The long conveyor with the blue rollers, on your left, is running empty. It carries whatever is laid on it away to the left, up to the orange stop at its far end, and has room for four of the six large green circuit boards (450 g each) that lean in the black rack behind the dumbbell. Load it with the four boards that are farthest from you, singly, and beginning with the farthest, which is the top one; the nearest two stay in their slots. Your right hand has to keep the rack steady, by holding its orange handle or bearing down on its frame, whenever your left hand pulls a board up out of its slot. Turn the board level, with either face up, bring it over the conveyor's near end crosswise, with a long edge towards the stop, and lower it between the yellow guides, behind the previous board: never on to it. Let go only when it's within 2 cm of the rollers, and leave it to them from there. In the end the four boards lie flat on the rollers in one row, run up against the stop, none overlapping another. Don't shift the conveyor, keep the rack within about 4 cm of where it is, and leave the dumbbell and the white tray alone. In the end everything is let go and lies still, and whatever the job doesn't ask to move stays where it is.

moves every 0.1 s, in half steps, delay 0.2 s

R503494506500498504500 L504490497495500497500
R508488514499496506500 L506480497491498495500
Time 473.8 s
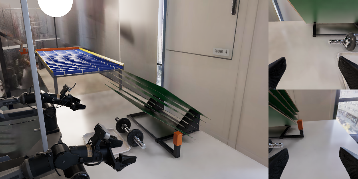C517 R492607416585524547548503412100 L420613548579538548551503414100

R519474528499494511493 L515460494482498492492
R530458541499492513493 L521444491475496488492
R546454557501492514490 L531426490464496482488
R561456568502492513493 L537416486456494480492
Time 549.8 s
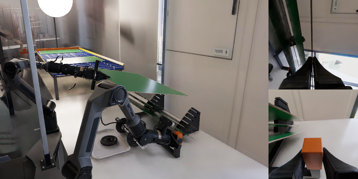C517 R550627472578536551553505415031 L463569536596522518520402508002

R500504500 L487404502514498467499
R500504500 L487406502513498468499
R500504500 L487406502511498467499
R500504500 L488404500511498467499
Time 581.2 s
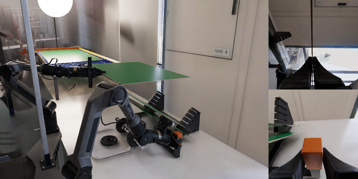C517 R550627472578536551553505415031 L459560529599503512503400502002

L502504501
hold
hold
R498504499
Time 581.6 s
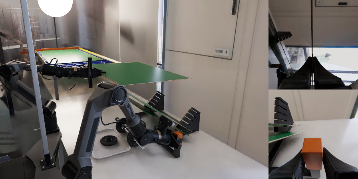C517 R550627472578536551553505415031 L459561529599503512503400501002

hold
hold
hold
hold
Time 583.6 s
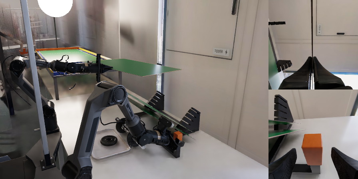C517 R547628471577538551553506415068 L465559562589506546505400503002

R436462458 L476474665503452495499
R450470466 L468478663503454495499
R463476473 L461480661503454495499
R477484483 L454484658505456496499
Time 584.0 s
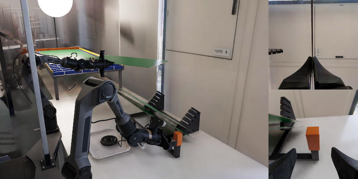C517 R538623465577538551553506415068 L464557589573504568503400503002

R487488491 L448486656504456497499
R494492494 L441490653504458497499
R496492495 L436492650504460497499
R497492496 L431496647504460497499
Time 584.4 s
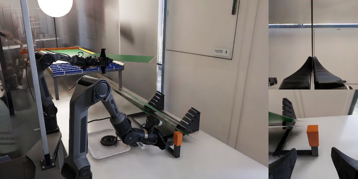C517 R534621463577538551553506415068 L458557616554503584502400503002

R497492496 L427498645504462497499
R497494496 L421502639505462498499
R497498496 L416506636504464500499
R498498499 L412508632504466500499
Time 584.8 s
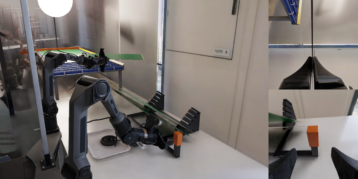C517 R534620462578537551552506415068 L446560645531502595500400502002

L407512627504466500499
L404516621503468499499
L401518617503470499499
L401520610504472500499
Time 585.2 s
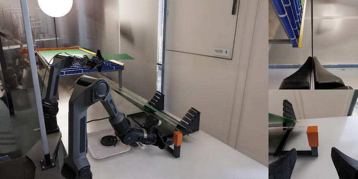C517 R534620462578537551552506415068 L433565666514501599500400501002

L400522603504474500499
L413524584504478502499
L425526570504484502499
L451534548504492502499
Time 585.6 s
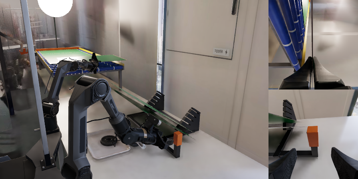C517 R534620462578537551552506415068 L414574687494500600500400500002

L471538532504498502499
L492536518
L505528512504506502499
L511516506504506502499
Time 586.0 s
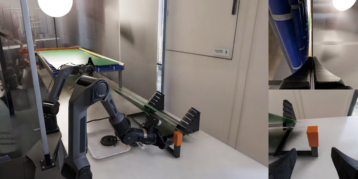C517 R534620462578537551552506415068 L405585694486501599499400500002

L509506500504506502499
L506494497
L505488496
L505486496
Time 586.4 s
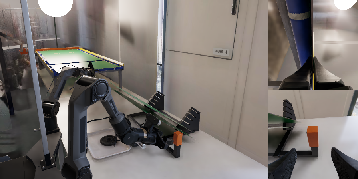C517 R534620462578537551552506415068 L406589695488500599500400500002

L502486496
L502486496
L503486495
L502486496
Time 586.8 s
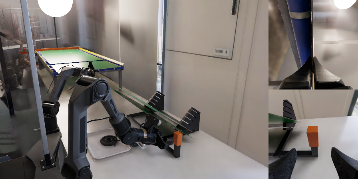C517 R534620462578537551552506415068 L406590695488499599500400499002

L502486496
L504488497
L503490499
L501492498
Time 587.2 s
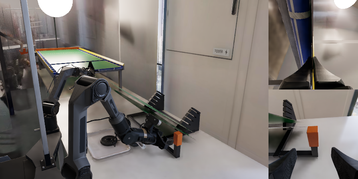C517 R534620462578537551552506415068 L406589695489500599500400500002

L500494500
L500494500
L500496500
L500496500
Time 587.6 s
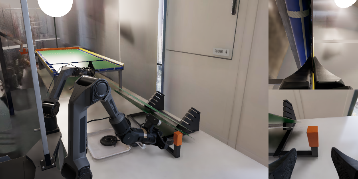C517 R534620462578537551552506415068 L406589695490500599500400500002

L500496500
L500496500
L500496500
hold
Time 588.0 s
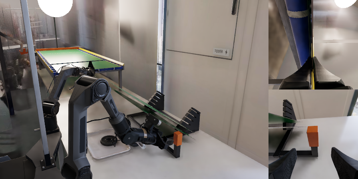C517 R534620462578537551552506415068 L406589695490500599500400500002

L500496500
hold
hold
hold
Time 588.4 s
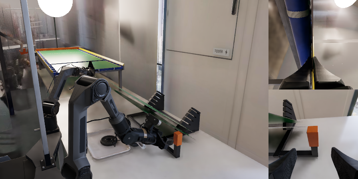C517 R534620462578537551552506415068 L406589695490500599500400500002

hold
hold
hold
hold
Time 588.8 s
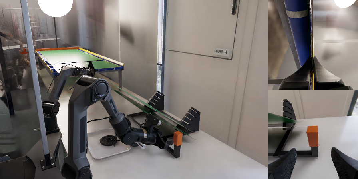C517 R534620462578537551552506415068 L407589695490500599500400500002

hold
hold
hold
hold
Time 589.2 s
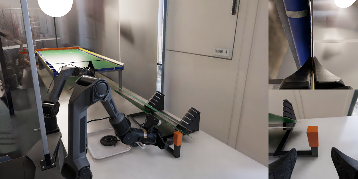C517 R534620462578537551552506415068 L407589695490499599500400499002

hold
hold
hold
hold
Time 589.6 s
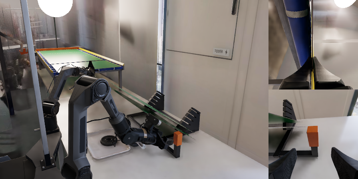C517 R534620462578537551552506415068 L407589695490499599500400499002

hold
hold
hold
hold
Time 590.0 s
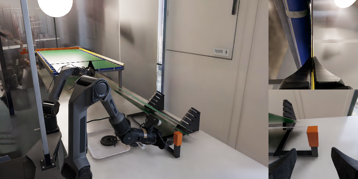C517 R534620462578537551552506415068 L406589695490499599500400499002

hold
hold
hold
hold
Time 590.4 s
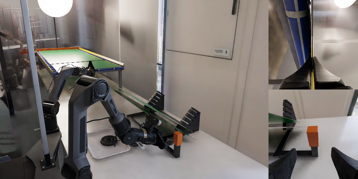C517 R534620462578537551552506415068 L406588695490499599500400499002

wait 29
L500500500500500500540
L500500500500500500540
L502510501496500498540
L507538504489504496526
L511552506486504497513
L509550505489504496500
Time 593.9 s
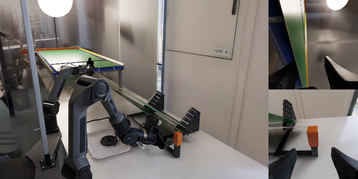C517 R534620462578537551552506415068 L405581695487492599503400493056

L507542504490504497500
L505532503493502496500
L505530503494502499500
L513528489493502501500
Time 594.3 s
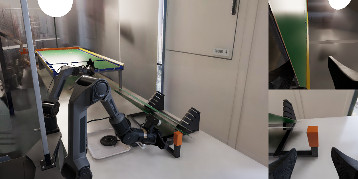C517 R534620462578537551552506415068 L406583695488495599501400495060

L521526475493502501500
L529518452
L541496434
L544482428
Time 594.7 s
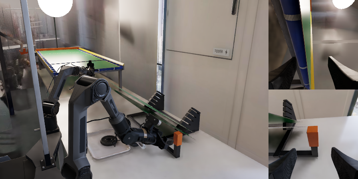C517 R534620462578537551552506415068 L406588693488499599501400500060

L541480429507500499500
L530484446
L520488459
L511490476
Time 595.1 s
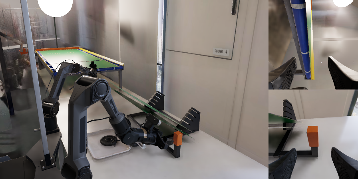C517 R534620462578537551552506415068 L415587680490499599501400499060

L500492488
L497492494
L496494495
L496492498
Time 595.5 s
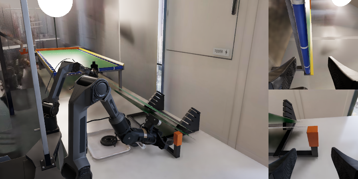C517 R534620462578537551552506415068 L416587678490498599502400498060

L496492498
L496492498
L498494499
hold
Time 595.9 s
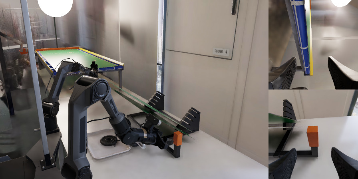C517 R534620462578537551552506415068 L416586678490498599501400498060

hold
hold
hold
hold
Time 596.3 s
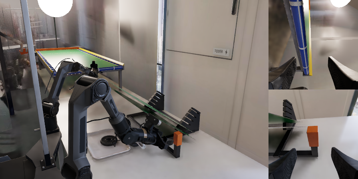C517 R534620462578537551552506415068 L416586678489497599501400497060

hold
hold
hold
hold
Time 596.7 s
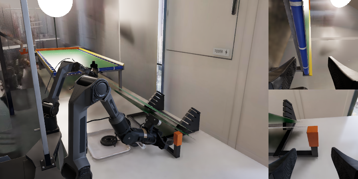C517 R534620462578537551552506415068 L416586678489497599501400497060

hold
hold
hold
hold
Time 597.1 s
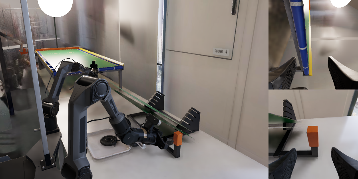C517 R534620462578537551552506415068 L416586678489497599501400497060

hold
hold
hold
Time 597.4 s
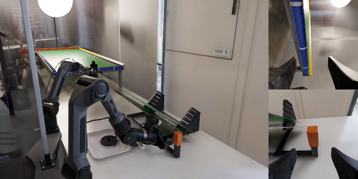C517 R534620462578537551552506415068 L416586678489497599501400497060

hold
hold
hold
hold
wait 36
done
